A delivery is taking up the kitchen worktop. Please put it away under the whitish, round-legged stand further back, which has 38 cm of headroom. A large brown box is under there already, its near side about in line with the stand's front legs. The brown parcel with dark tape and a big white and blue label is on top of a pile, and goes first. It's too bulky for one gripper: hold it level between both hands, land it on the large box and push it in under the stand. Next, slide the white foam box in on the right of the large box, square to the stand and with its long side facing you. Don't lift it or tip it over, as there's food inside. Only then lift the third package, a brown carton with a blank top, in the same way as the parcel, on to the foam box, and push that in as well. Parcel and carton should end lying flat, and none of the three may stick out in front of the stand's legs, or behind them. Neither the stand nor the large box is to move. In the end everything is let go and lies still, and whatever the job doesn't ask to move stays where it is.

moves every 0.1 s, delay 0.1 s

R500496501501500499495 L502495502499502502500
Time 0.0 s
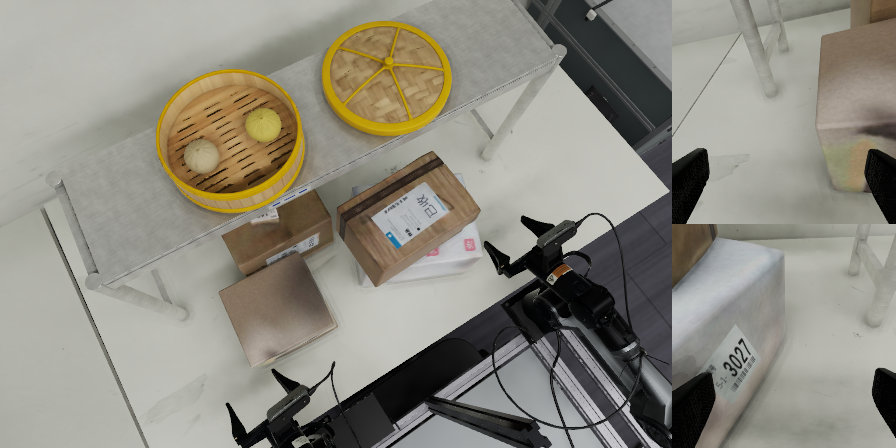C572 R592745329449540576584501555100 L458744247438537569578524558100

R499493502501499499495 L503491505499504503500
R497484505503498498485 L507480511497510508494
R495476509505497497487 L510469516498513511494
R492470512508497497480 L513462522498517514492
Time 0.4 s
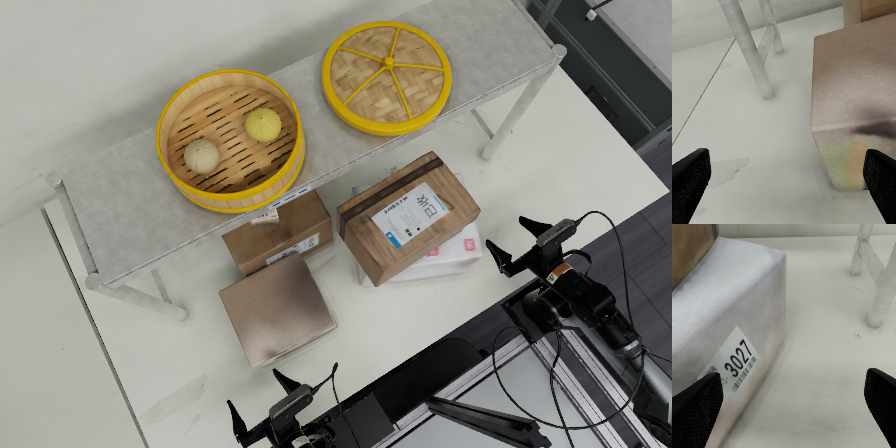C572 R592742330449541576583499556084 L459741249441537572580530551095

R490468513509496497486 L514460525498518517495
R488469513509495498480 L514462528499519518492
R486471513510495498487 L514464529500518518494
R485473513510495498480 L514467530501518518493
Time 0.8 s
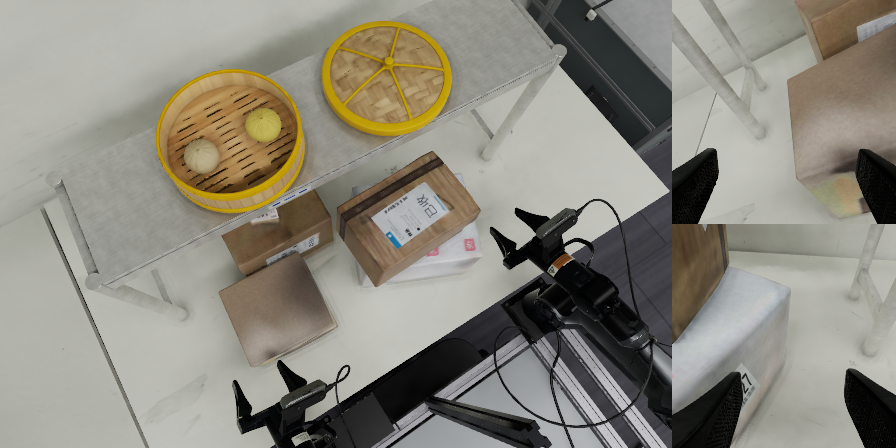C572 R589734334447537576580492559058 L464731257450530581582547532085

R485475513511495498486 L514469530501517518495
R484478512511495498480 L515472530501517519493
R484479511512494498487 L516474530502517520495
R484481509512494498480 L518476529503517521493
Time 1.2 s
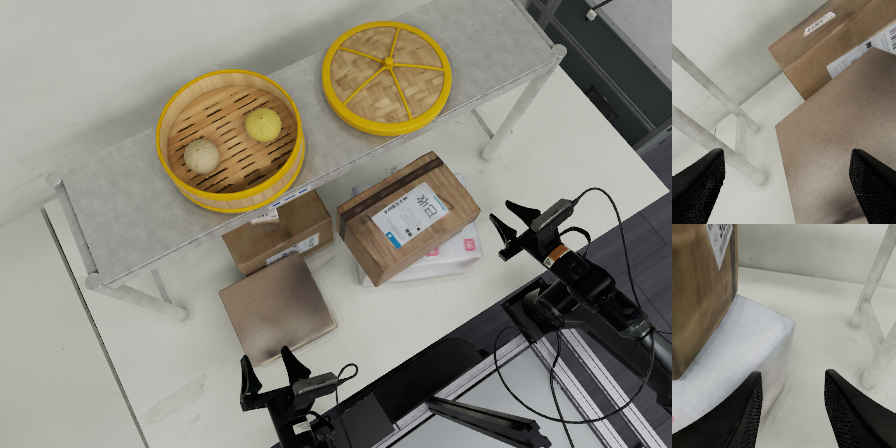C572 R585729337445532577578486561035 L467725265460524588578560519078

R485481509512494499486 L519477529503517521495
R486483508512494499482 L521480529503517521493
R486483507513493499489 L523482529503517521495
R487484505513493499487 L526483529504516521495
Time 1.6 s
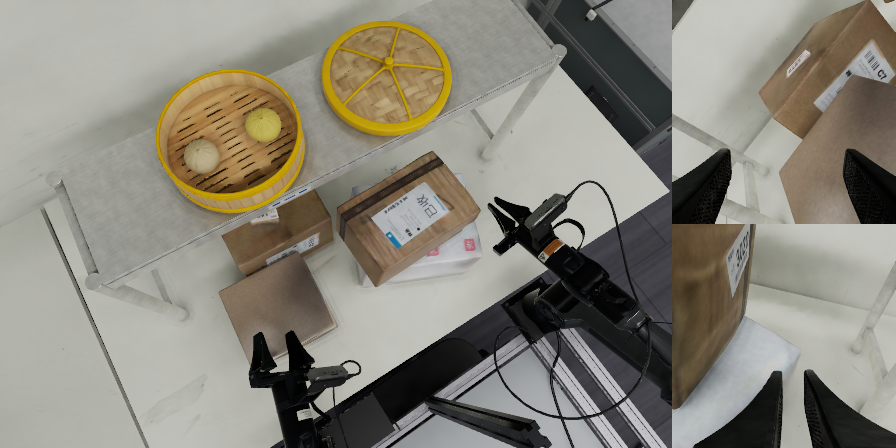C572 R580725339440524576573478564007 L474721274474516595563578504069

R489486504512492498493 L527484528505515521500
R490488503511494498500 L528485528506513522500
R495493502506494499500 L518487519506507514500
R495493501506493499500 L516489518505505514500
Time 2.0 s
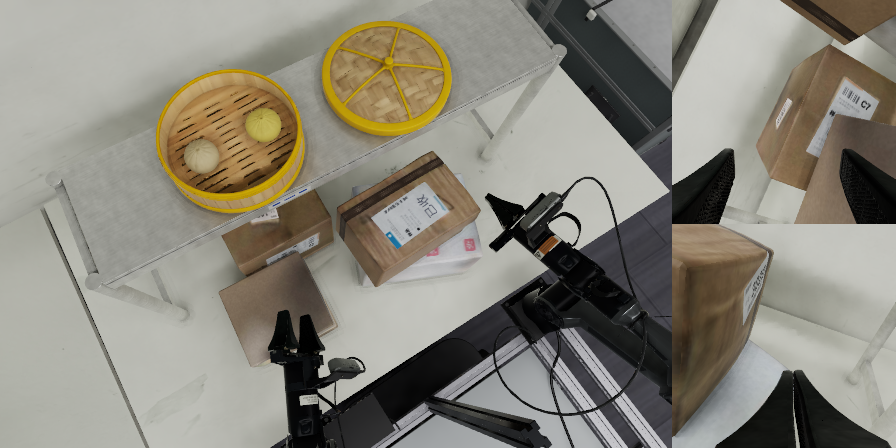C572 R577721341437516576569469565000 L483719281489510599546589496066

R496494500506492499500 L519491520505506515500
R494494497507489498500 L527491524506509519500
R492496492506487497500 L531489525507509520500
R492497490505488497500 L531489523507508519500
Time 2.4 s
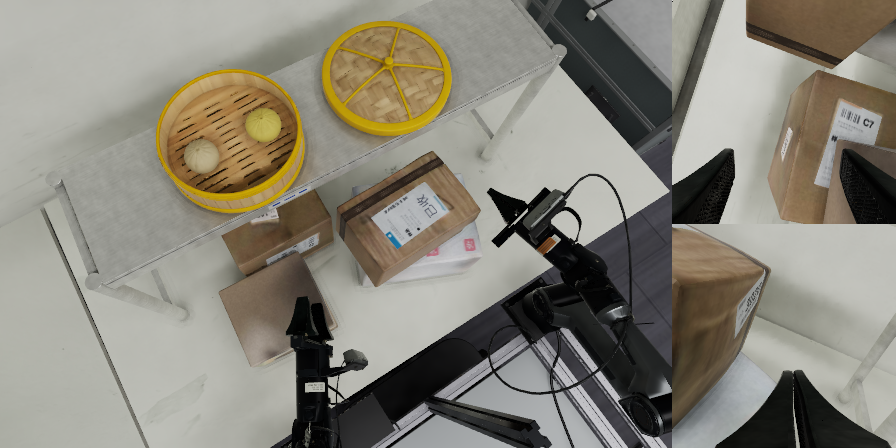C572 R576718341432510572564461566000 L492719288499506600525597494066

R494496493504492499500 L523490518506505514500
R497497495504494499500 L519491515506504512500
R499497496503496500500 L517492513505503509500
R500498497503496500500 L516493512505503508500
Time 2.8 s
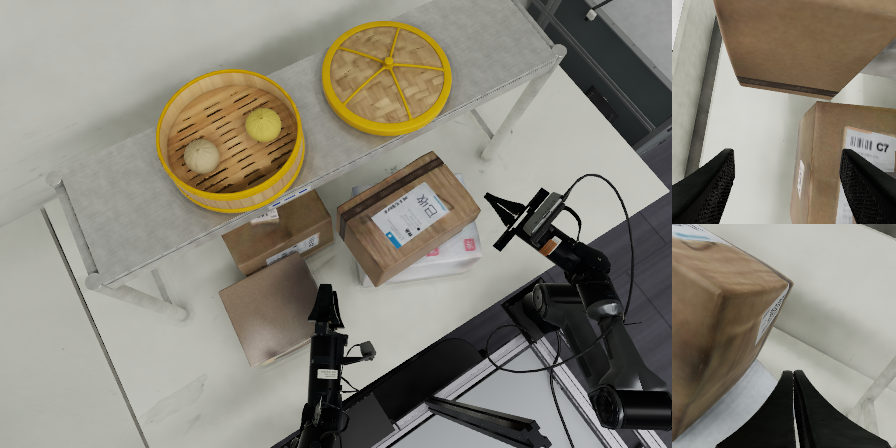C572 R575717339427508568559458569000 L499718293504503600510599497066

R499500496503497499500 L514493510504502507500
R499500497502497499500 L511493509504502506500
R499501497 L508494507503501504500
R500501498501498500500 L507493507504501503500
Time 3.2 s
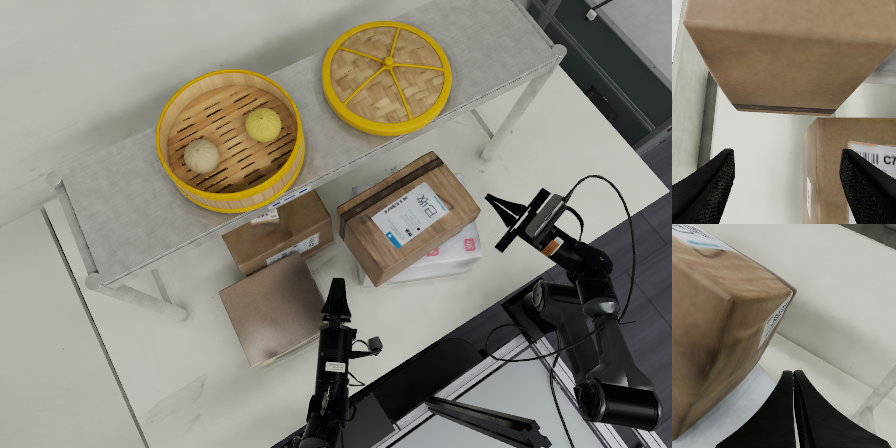C572 R575716338425506566557456569000 L503719295508503600501600497066

R500501498 L509493507504501503500
R500501498502498500500 L509494507504501503500
R500502498 L508494506503501503500
R500502498 L505494505503500502500
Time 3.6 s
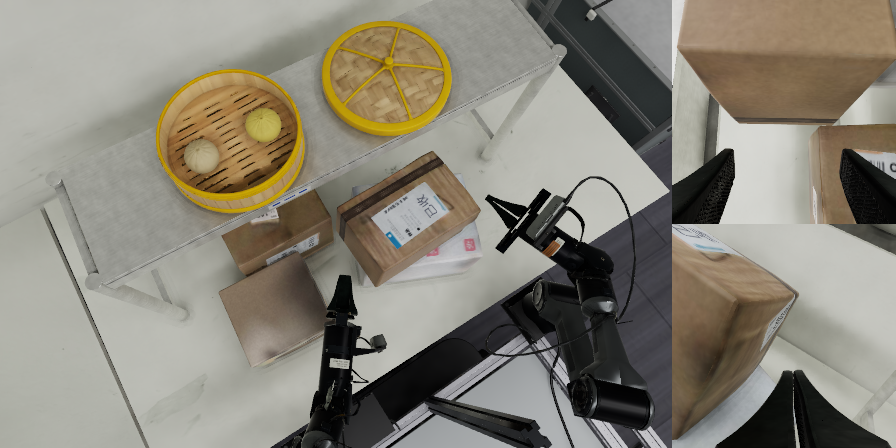C572 R575716338424505565556454569000 L506719297510502600497600499066

R500502499 L503494504
R500503499 L501494503
R500502500 L500493503
L500493503
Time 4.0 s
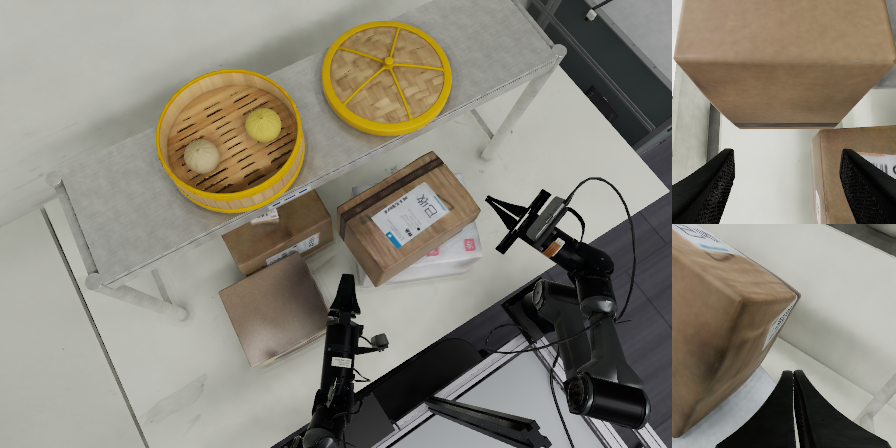C572 R575716337423505564555454569000 L506719297510501599495600499066

L500494502
L500495502
L500497501
hold
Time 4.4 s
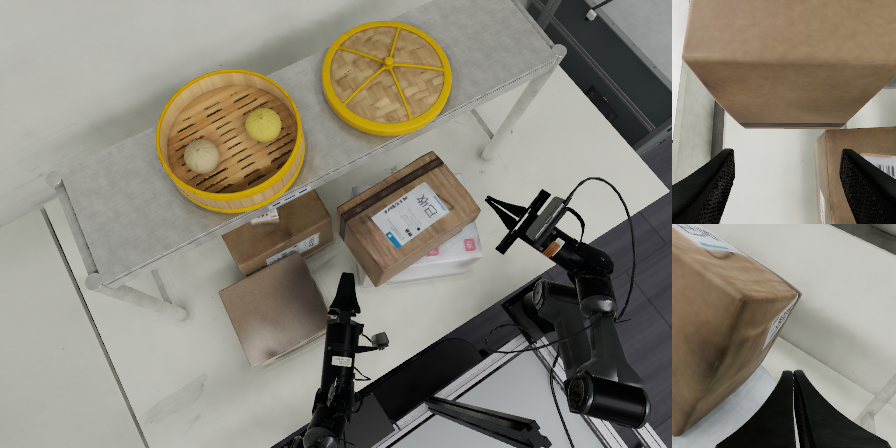C572 R575716337423505564555454570000 L506718298510500600495600501066

hold
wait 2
R496501502500498502500 L500502505
R492501505499496503500 L499503510
R482504512499494503500 L498506522500501500500
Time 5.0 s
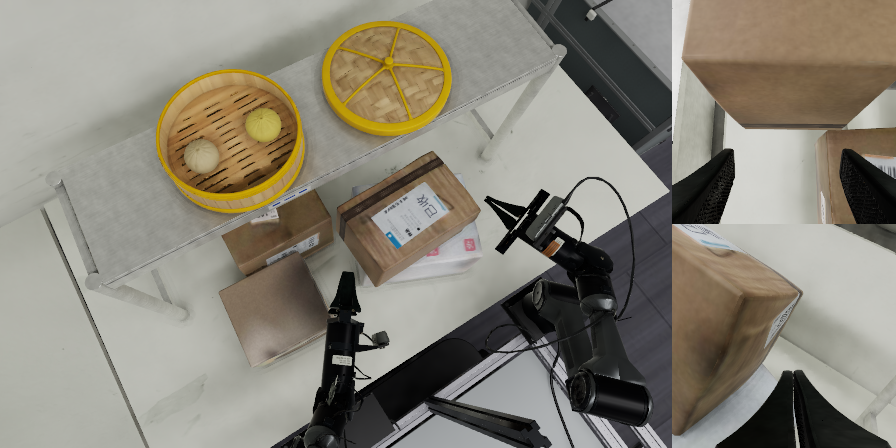C572 R574717337421505561553455572000 L506718299509500600496600501066

R475506521500495503500 L498508531500503500500
R473509521501497500500 L502509533500506500500
R473510518503498497500 L506508530501508499500
R475505503504495497500 L519505519501511500500
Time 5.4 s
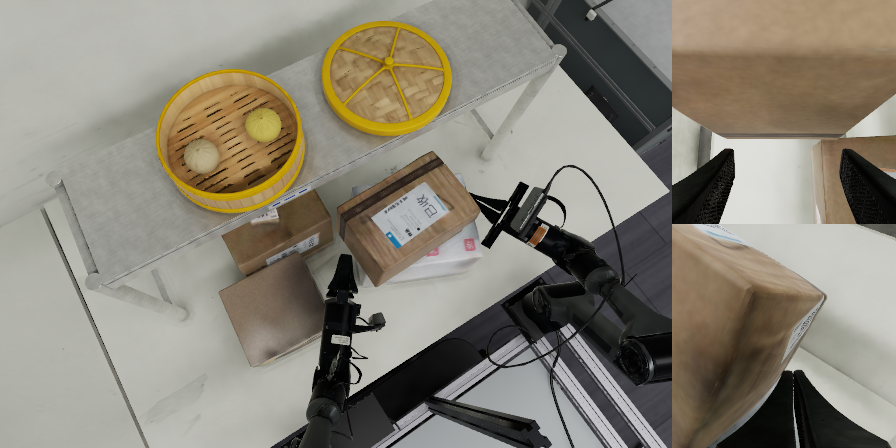C572 R565721342416505555548457577000 L506722310512501599495600500066

R475501490505491499500 L529502511501513501500
R477496478505487500500 L538498502502515502500
R476491470506484501500 L544496498502516503500
R477483468507482503500 L544487497504516502500
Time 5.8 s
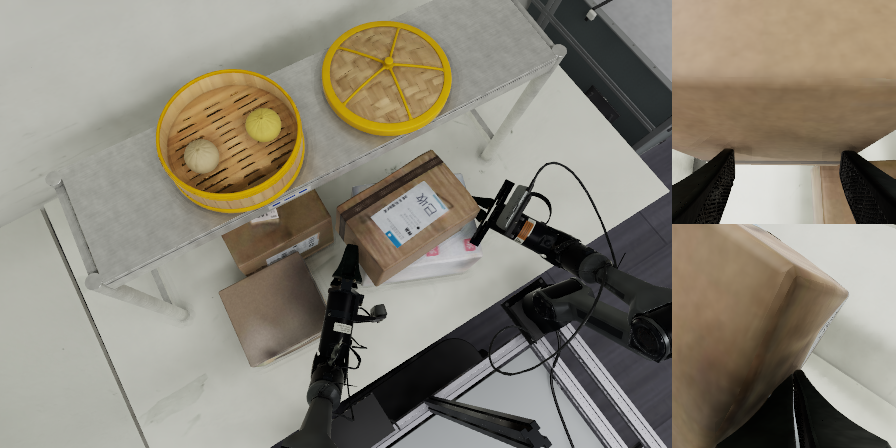C572 R561723342415505553546456577000 L509722312517500598495600501066

R477476466509481505500 L545477497507516501500
R478463463511480506500 L543464494509516500500
R479452459512479507500 L543452490511515499500
R480443453512478507500 L541443485511514499500
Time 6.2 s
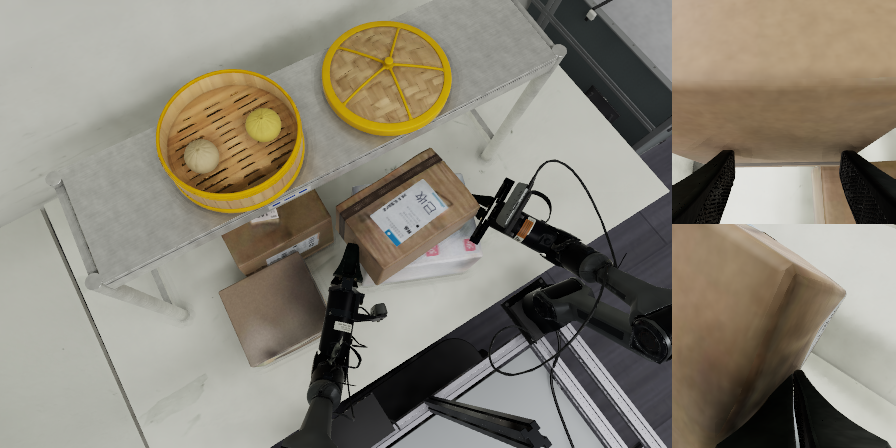C572 R561721343416506554546457578000 L509722313518501598495600500066

R480448454512478508500 L541447487512514501500
R481446450512477507500 L538444485512512503500
R482452450512477506500 L537447486511512503500
R482454450511477505500 L535449486511511504500
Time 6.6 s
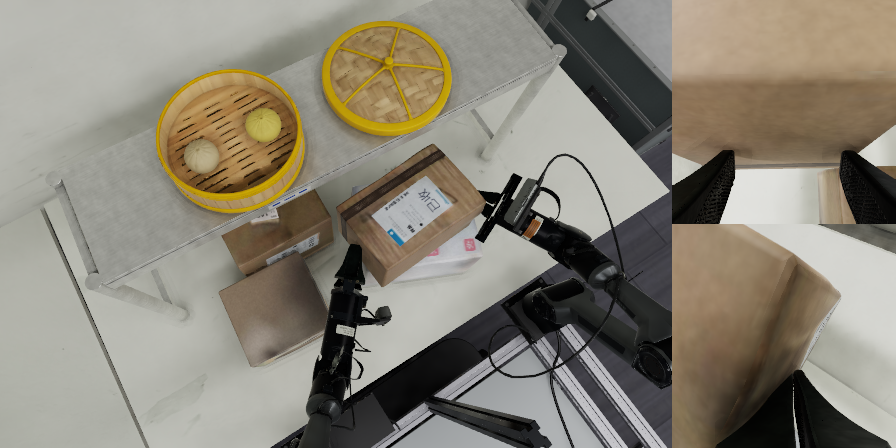C572 R562713341415504553546457578000 L511715310518501598498600499066

R480461452511477505500 L534456489511511504500
R480467454511477505500 L533462491511511504500
R479471455511478506500 L532465493512511504500
R479471455511478507500 L532465494512511504500
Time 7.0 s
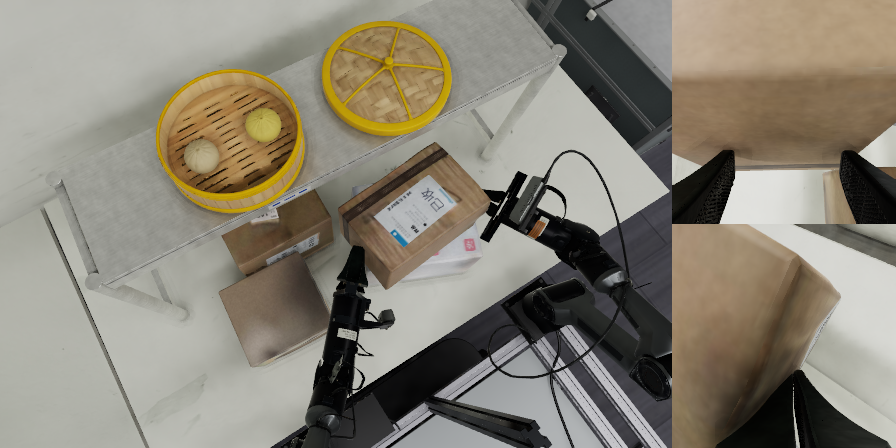C572 R562709340415505552545457578000 L512712308519502598499600499066

R479470455511478507500 L531465494512511504500
R479470455511478508500 L531465494512511504500
R479470455511478508500 L531465494513511504500
R479469455511478507500 L531465494513511504500
R473467456512478508500 L525465495513510504500
R467464458512478510500 L519465496513509504500
R454462460512478510500 L505465497513507505500
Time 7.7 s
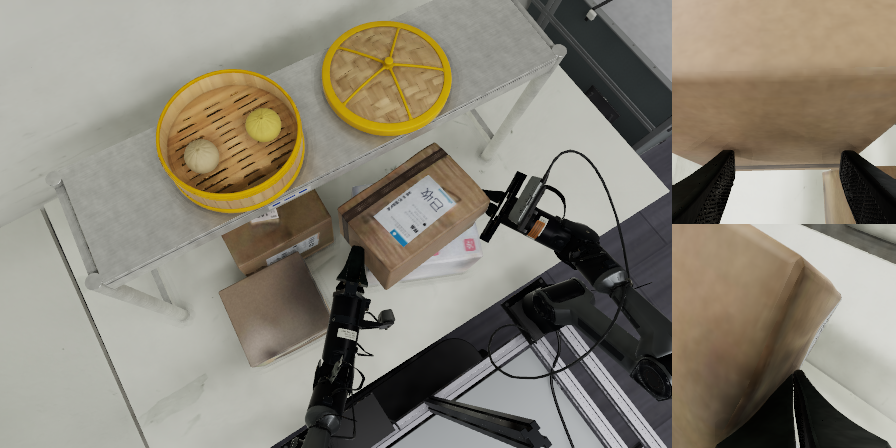C572 R561710340415506552544456578000 L510712309517502599498600498066

R444460463512478511500 L497464497514506505500
R453460463512480511500 L507465495513508505500
R461460464512482512500 L516466494513510505500
R456461465512482511500 L514465494513510505500
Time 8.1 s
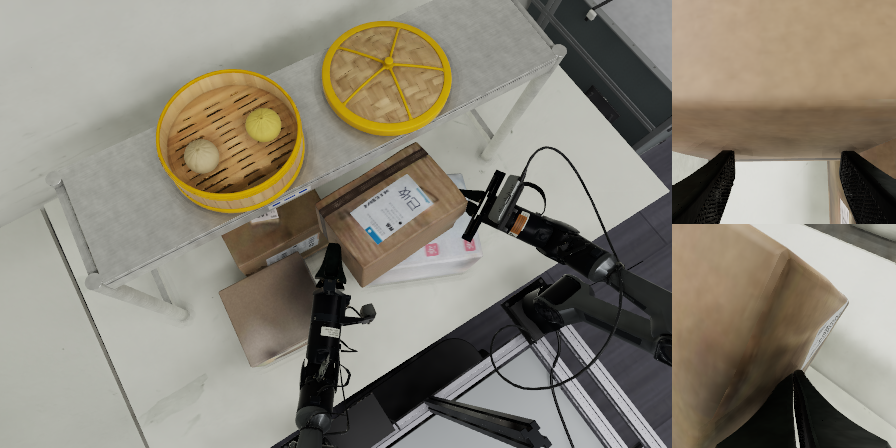C572 R552710340413506548541456580000 L500711310510501599498600499066

R446462465512482510500 L505465495513508505500
R442461466511482510500 L502465496514508505500
R440461465511483511500 L502464497514509505500
R439461465511484511500 L503463498514510506500
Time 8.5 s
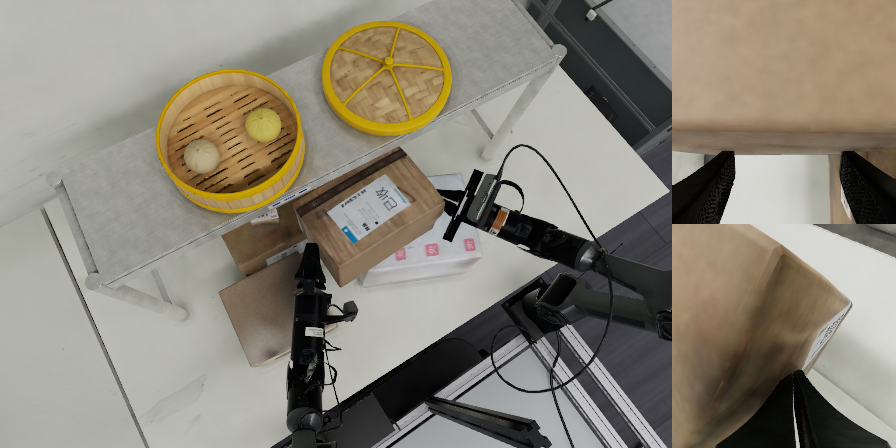C572 R541710340411507545538456582000 L489711310502501600498600499066

R441461465511485511500 L506463500515510506500
R441460465511486511500 L505462503515511506500
R440459465510488511500 L504461504515511506500
R452458465510488512500 L517461504515514506500
